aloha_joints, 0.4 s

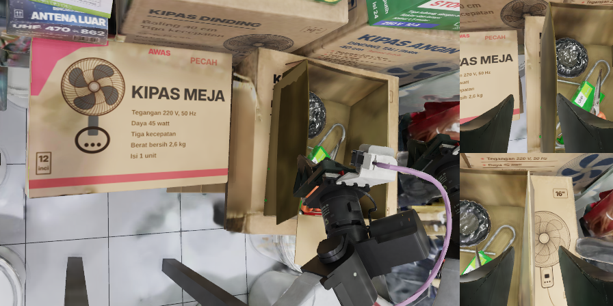R joints -30 90 89 -32 -16 -24, 406 -387 274, 84 -17 -52, -7 -98 20, 47. L joints -56 107 106 -40 -46 -36, 354 -153 263, 89 -4 -46, -2 -100 6, 47. Camera 275 230 851, 12 -35 -93, 6 -93 36
[-0.984, 1.876, 1.856, -0.701, -0.804, -0.629, 0.54, -0.522, 1.569, 1.554, -0.560, -0.275, -0.416, 0.54]

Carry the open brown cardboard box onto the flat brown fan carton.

[-0.986, 1.876, 1.824, -0.703, -0.777, -0.636, 0.55, -0.520, 1.598, 1.530, -0.557, -0.299, -0.414, 0.55]
